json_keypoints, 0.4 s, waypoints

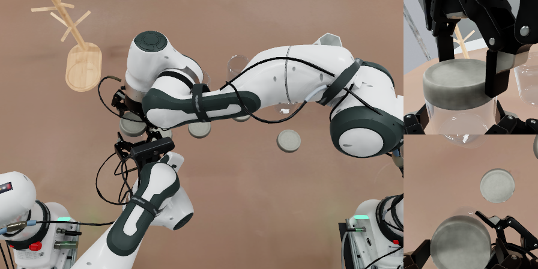R 285 233 165, -15 28 -95, -45 -87 -19, 89. L 281 253 119, 84 49 -23, 41 -85 -32, 84. Camera -91 17 1042, 36 1 -93, -1 -100 -1
{"right": {"points": [302.7, 198.8, 278.5, 309.4, 279.9, 174.9, 260.2, 185.3, 154.6]}, "left": {"points": [179.7, 193.8, 145.9, 302.0, 208.3, 101.9, 259.1, 297.2, 135.5]}}

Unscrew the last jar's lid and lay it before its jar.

{"right": {"points": [298.8, 204.8, 272.7, 305.1, 286.7, 169.7, 255.4, 192.4, 148.9]}, "left": {"points": [178.6, 195.9, 144.9, 292.5, 227.7, 107.1, 266.4, 282.1, 128.1]}}
